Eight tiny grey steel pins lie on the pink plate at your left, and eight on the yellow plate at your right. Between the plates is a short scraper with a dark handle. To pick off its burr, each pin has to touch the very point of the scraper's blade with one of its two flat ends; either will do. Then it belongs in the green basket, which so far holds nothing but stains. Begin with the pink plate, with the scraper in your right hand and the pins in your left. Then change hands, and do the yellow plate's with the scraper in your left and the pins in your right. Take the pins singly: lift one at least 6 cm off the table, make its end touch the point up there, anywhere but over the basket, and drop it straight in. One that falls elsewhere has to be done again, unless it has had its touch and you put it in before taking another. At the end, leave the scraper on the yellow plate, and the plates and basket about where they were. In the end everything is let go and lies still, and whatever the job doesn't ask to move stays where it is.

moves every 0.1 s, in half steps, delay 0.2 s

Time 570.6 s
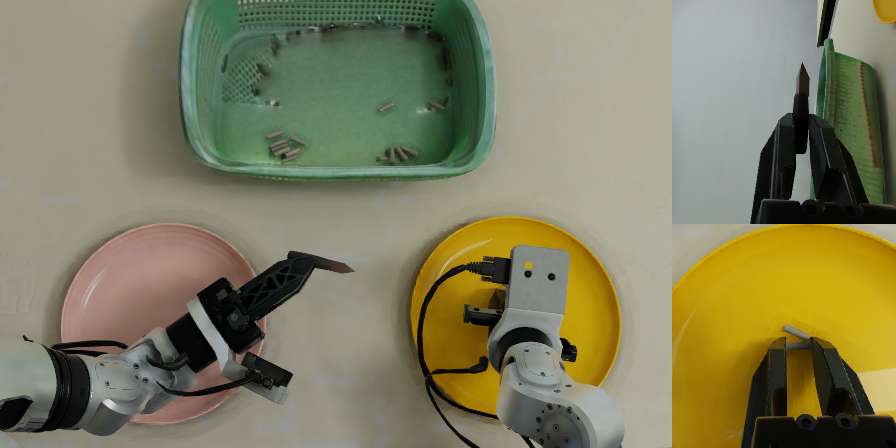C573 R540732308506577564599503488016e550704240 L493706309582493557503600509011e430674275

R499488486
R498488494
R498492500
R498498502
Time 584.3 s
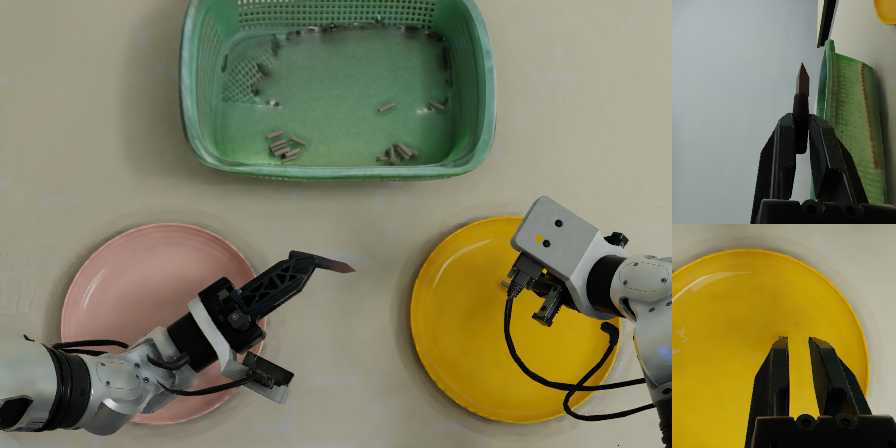C573 R541721310451580535554497584014e567676251 L493706309582492557503600509011e430674275

R507526487
R505516492
R503510492
R503510492
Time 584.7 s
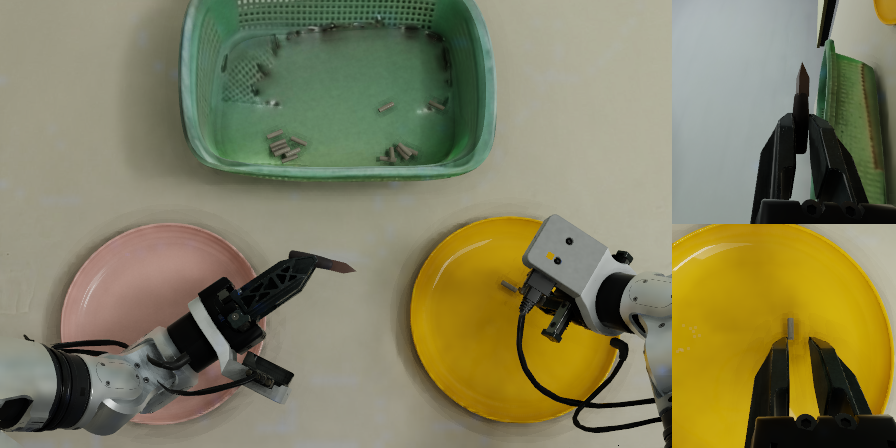C573 R543726308449579533554500584014e567678250 L493706309582492557503600509011e430674275

R503508492
R503508492
R502506496
R502504498
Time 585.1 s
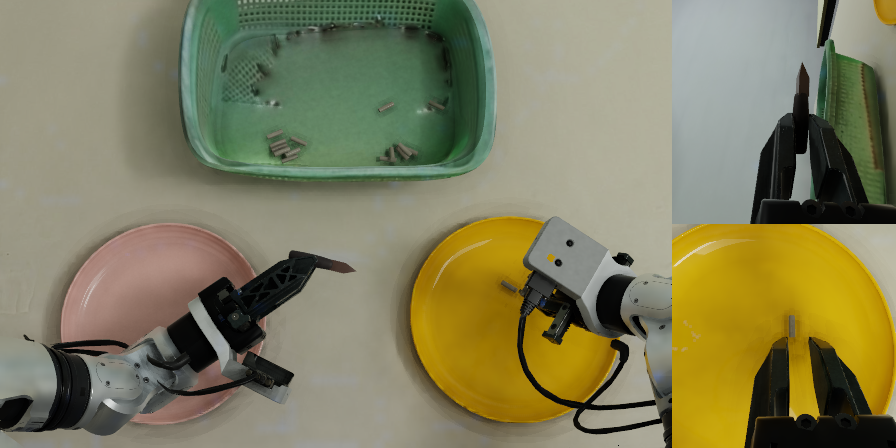C573 R543726308449579533554501584014e567678250 L493706309582492557503600509011e430674275

hold
hold
hold
R490508505496500500500
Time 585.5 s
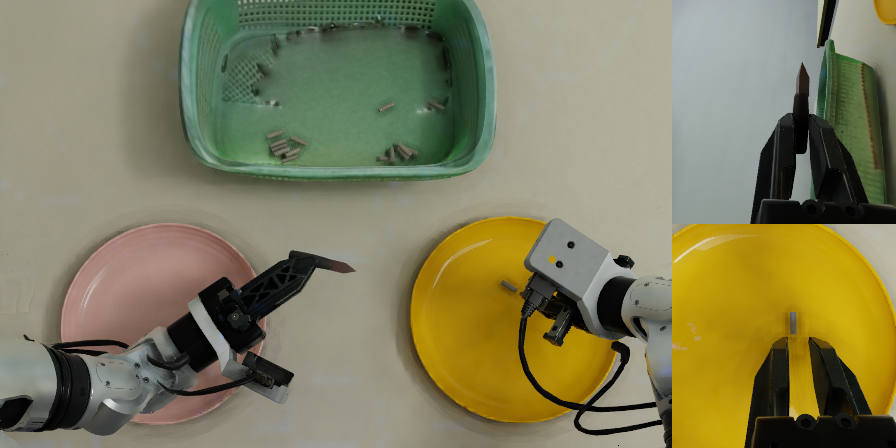C573 R544727307449580532554501584014e566679250 L493706309582492557503600509011e430674275

R483514509494498502500
R483516511
R489512507
R494512504
R498514504
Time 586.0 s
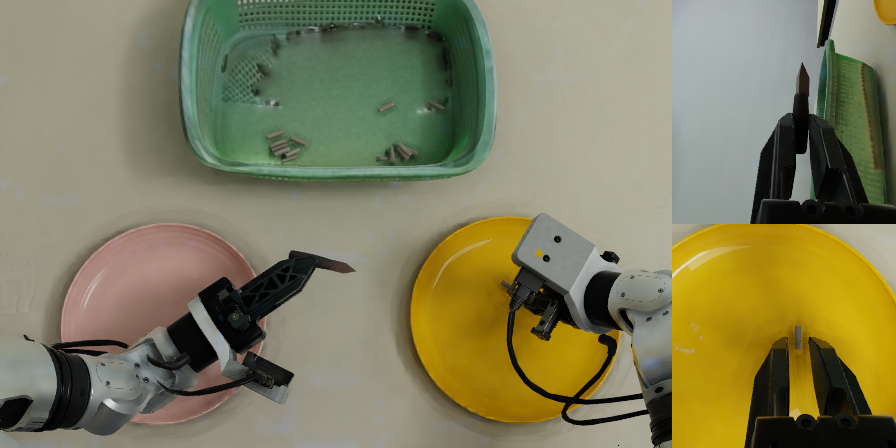C573 R541729308447579529553504584014e565680252 L493706309582492557503600509011e430674275

R500514504
R500512502
R500514500
R500510500
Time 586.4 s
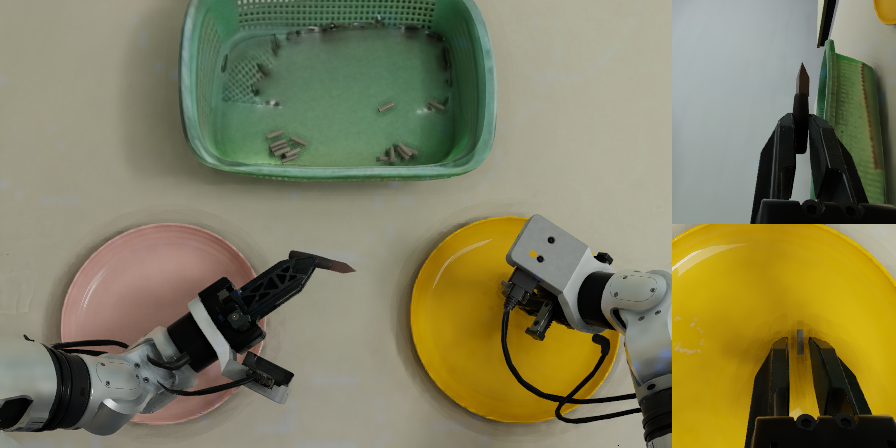C573 R540731309447580529553505584014e564681253 L493706309582492557503600509011e430674275

R500506500
R502506498498500500486
R502506496496500500486
R500506496496500500495
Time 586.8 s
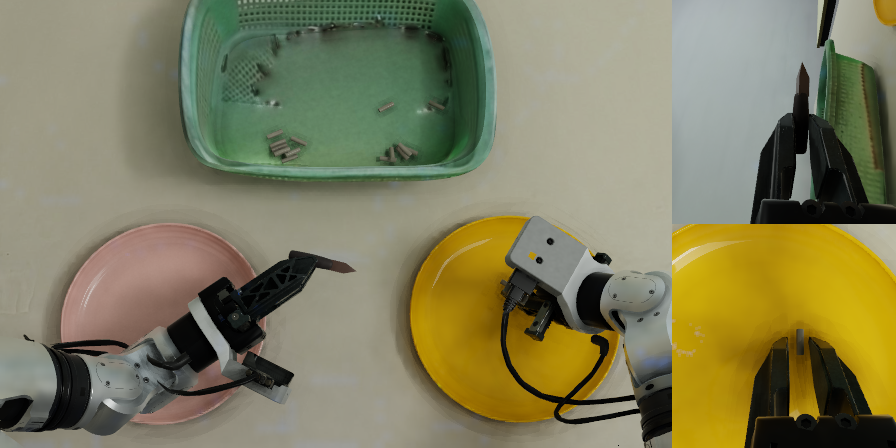C573 R540732309447579530553504585009e564682253 L493706309582492557503600509011e430674275

R500506496
R500506496
R500506496
R500506496
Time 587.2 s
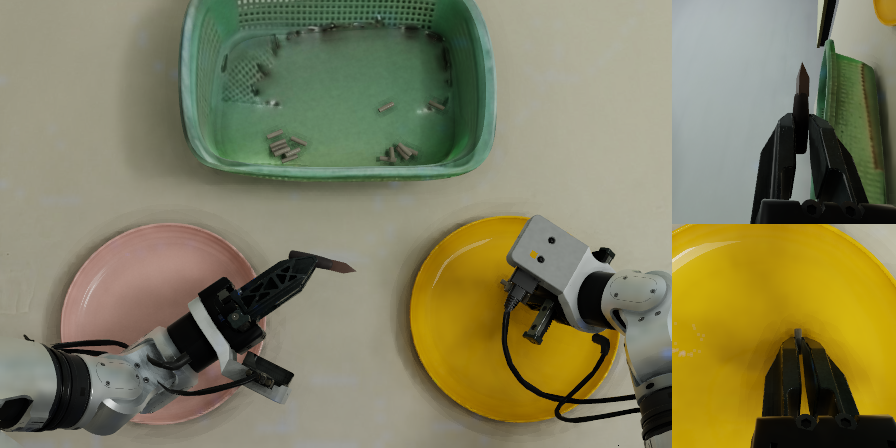C573 R540732309447579530553504585004e564682253 L493706309582492557503600509011e430674275

R500504496
R500504496
R500504496
R500496498
R498488500
R496476498500500498497
R492466499506498498497
R462444499523490492497
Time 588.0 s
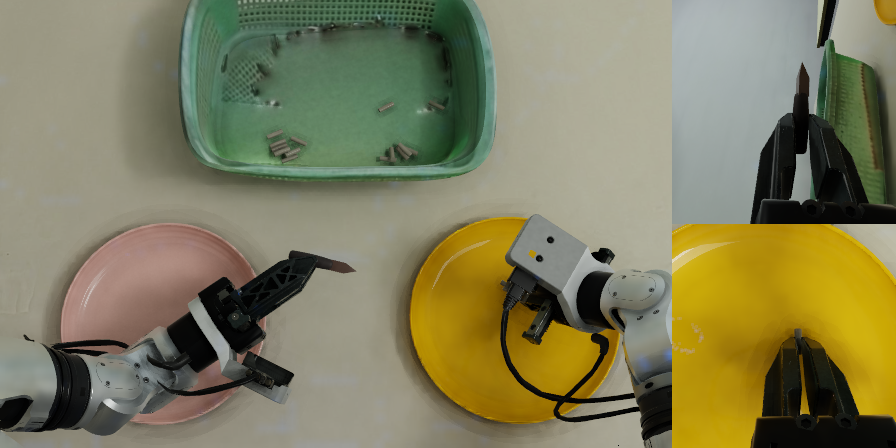C573 R540732309448580528554505584004e564681253 L493706309582492557503600509011e430674275

R430428498539484489497
R405418493551478484497
R391414493557474481497
R391416491557474481497
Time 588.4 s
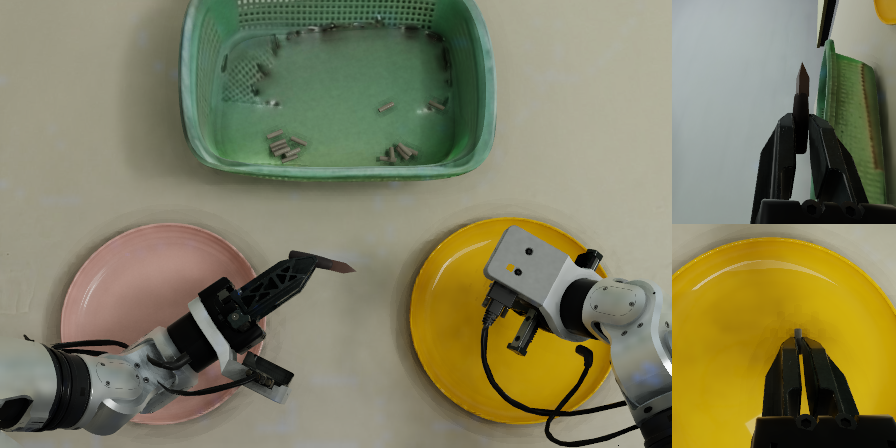C573 R534725307452581535549491587004e567678249 L493706309582492557503600509011e430674275

R399422490555476480497
R407432495549480482497
R413444497543482483497
R440468501525490490497
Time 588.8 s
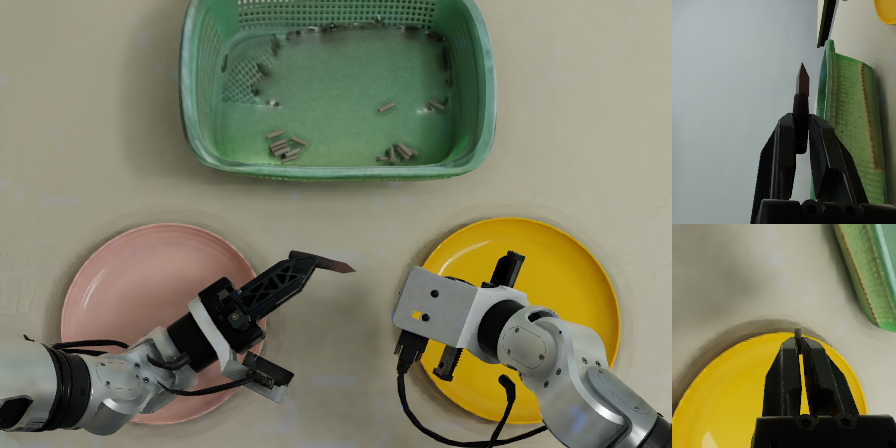C573 R516713305454572552533460585004e567677250 L493706309582492557503600509011e430674275

R462484507514498495497
R485494509
R492492507
R500492506
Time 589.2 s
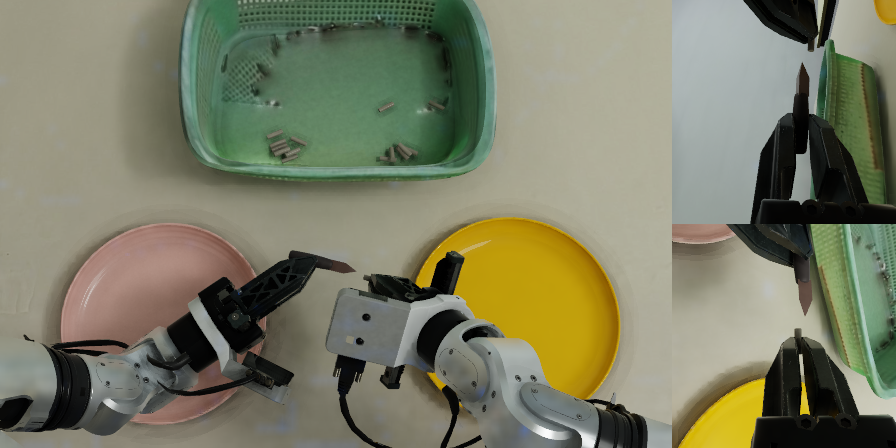C573 R506708304455568558525447581004e563679256 L493706309582492557503600509011e430674275

R496490504
R496490504
R496490504
R496490504
R498492504
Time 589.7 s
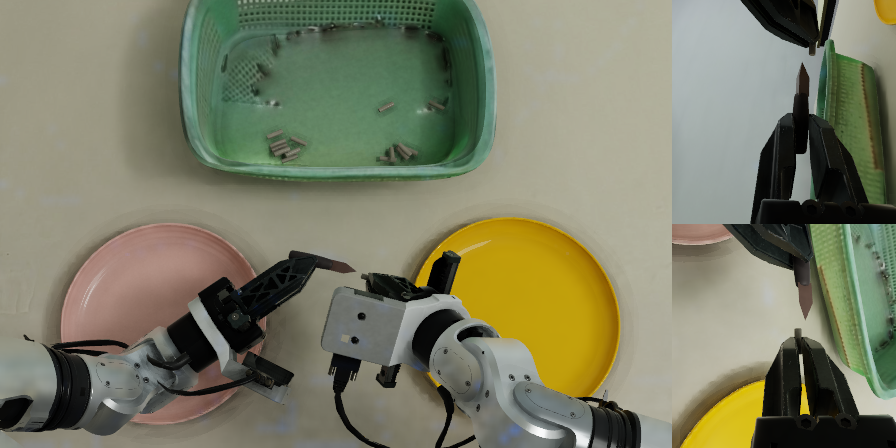C573 R506708305456568559526447581004e562679257 L493706309582492557503600509011e430674275

R498494502
R498496502
hold
hold
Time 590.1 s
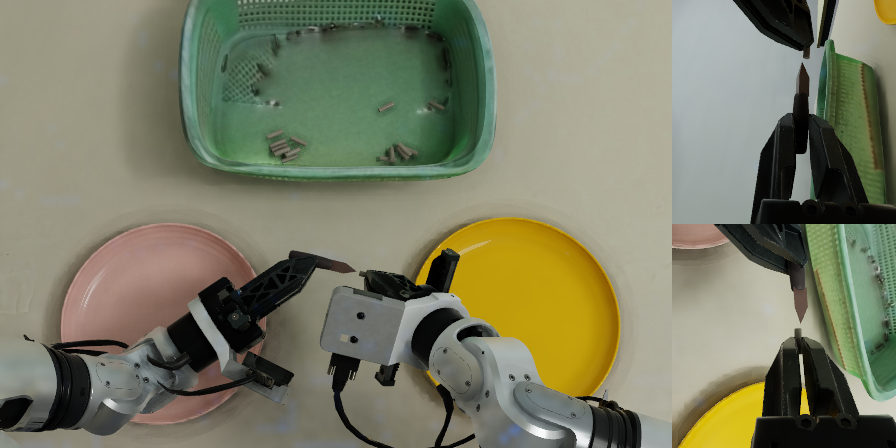C573 R505707305455567560525446580004e562679257 L493706309582492557503600509011e430674275

hold
L500502502
L502504504
L504504504
L506502502
L504500500
L504500500
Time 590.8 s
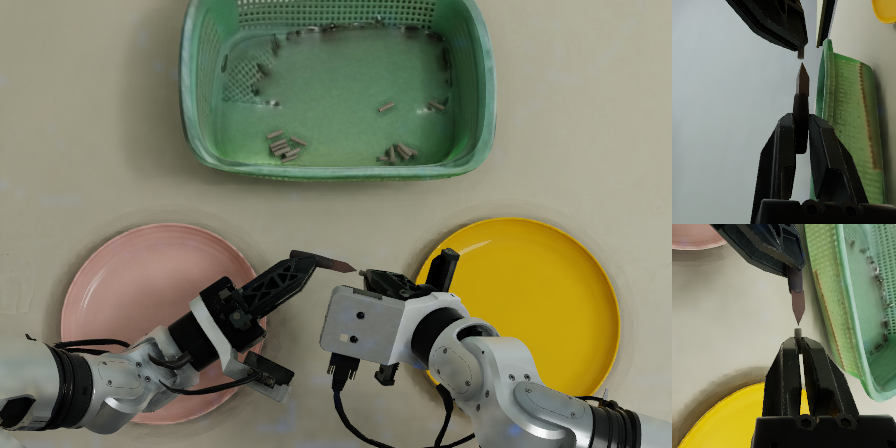C573 R505707305455566560525445580004e562679257 L493707310582493557502600510011e431674275

hold
L504498500
hold
hold
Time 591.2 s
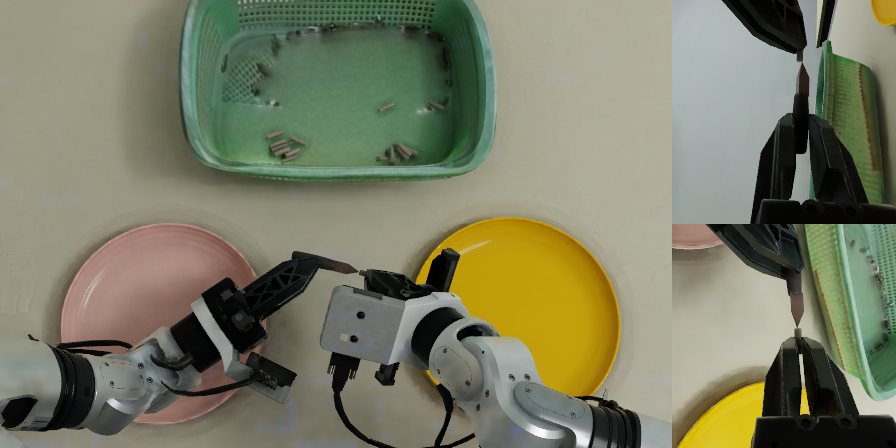C573 R505707305455566560525445580004e562679257 L494707309582493557502600510011e431675276

hold
hold
R506500498 L498496500
R514500495 L492494499
R525498516 L492496499
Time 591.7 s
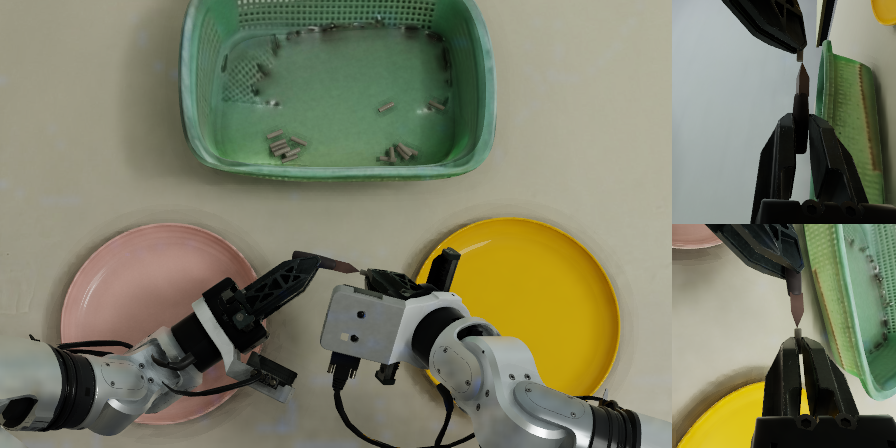C573 R505707305455566560526445580004e562679257 L494707309582493557502600510011e431675275

R529496538 L494498500
R532494570498500500497
R531498584494502502497
R530506600489512507497
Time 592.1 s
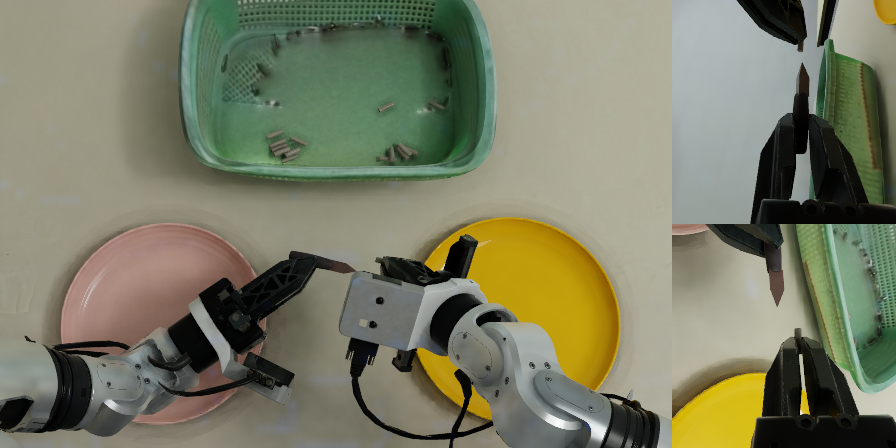C573 R509706310455566560526445580004e563677256 L493706309582492557503600509011e430674275

R528514606483520511497
R525520610475530516497
R527526610470538520497
R523528590472536520497
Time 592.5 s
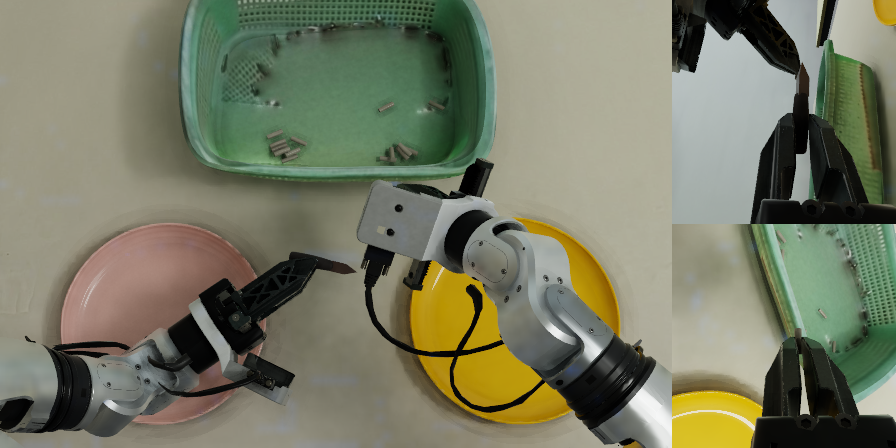C573 R512706327455567559534452581004e557676264 L493706309582493557503600509011e430674275

R524526570475532516497
R521514538485520509514
R516504519494510502511
R512498505500502500508
